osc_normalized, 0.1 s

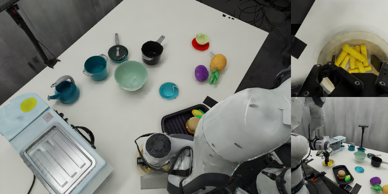R 356 279 14, -1 -1 -100, 60 80 -2, 82. Camera 287 389 890, 35 -29 -89, -64 -77 0

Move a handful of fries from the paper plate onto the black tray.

[0.000, 0.000, 0.000, 0.000, 0.000, 0.000, -0.78]
